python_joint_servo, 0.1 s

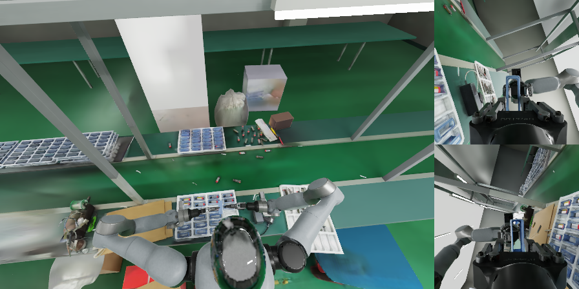R joints -151 -41 53 107 135 5 -62, 316 -30 231, 10 99 2, 24 -1 -97, 37. L joints -17 -24 109 -108 -123 2 51, 315 29 221, 13 -99 -3, -30 -7 95, 26. Camera -65 42 1298, 64 -4 -77, -9 -100 -3
right.servo_j([-2.643, -0.720, 0.928, 1.871, 2.357, 0.089, -1.081])
right.gripper.move(0.037)
left.servo_j([-0.291, -0.425, 1.907, -1.890, -2.154, 0.029, 0.898])
left.gripper.move(0.026)

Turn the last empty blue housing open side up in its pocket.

right.servo_j([-2.638, -0.726, 0.921, 1.871, 2.359, 0.092, -1.084])
right.gripper.move(0.038)
left.servo_j([-0.270, -0.417, 1.906, -1.901, -2.182, 0.015, 0.918])
left.gripper.move(0.019)
